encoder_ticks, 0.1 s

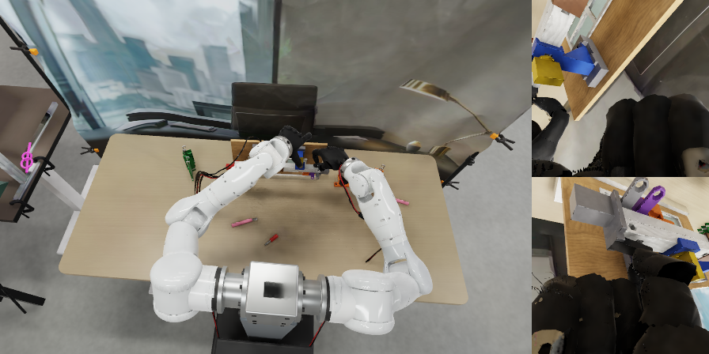R joints -66 -49 68 -99 -30 -5 31, 532 -141 249, -2 67 -74, -100 -3 -1, 0, tips -7 -150 193, -9 -148 187, -21 -125 110, -6 -125 109, 8 -117 98. L joints 37 -77 -40 -95 69 1 -57, 548 -54 312, 14 -18 -97, 95 -26 18, 93, tips -70 79 201, -52 215 201, -19 123 108, -9 124 93, 8 116 92. Camera -135 20 1262, 50 2 -86, 7 -100 2
1297,1496,2823,926,1702,1993,2404,0,-7,-150,193,-9,-148,187,-21,-125,110,-6,-125,109,8,-117,98,2472,1174,1596,964,2832,2062,1399,93,-70,79,201,-52,215,201,-19,123,108,-9,124,93,8,116,92

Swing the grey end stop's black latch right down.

1293,1492,2820,928,1699,1993,2398,0,-7,-150,193,-9,-148,187,-21,-125,110,-6,-125,109,8,-117,98,2472,1174,1596,964,2832,2062,1399,94,-69,79,201,-51,215,202,-19,123,108,-9,124,93,8,116,92
